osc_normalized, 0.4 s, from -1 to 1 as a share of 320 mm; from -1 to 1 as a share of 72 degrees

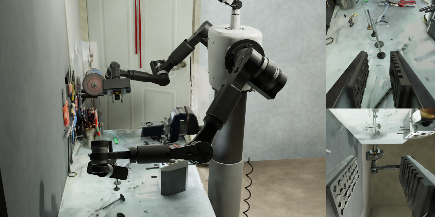R 557 -96 279, -4 92 -40, -100 -3 2, 38. L 575 420 156, -11 -85 -51, -97 21 -14, 20. Camera 521 1776 909, -10 -93 -34, -99 10 0

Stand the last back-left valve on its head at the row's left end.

[0.000, 0.000, 0.000, 0.000, 0.000, 0.000, 0.04, -0.006, -0.033, -0.122, 0.130, -0.047, -0.120, 0.50]
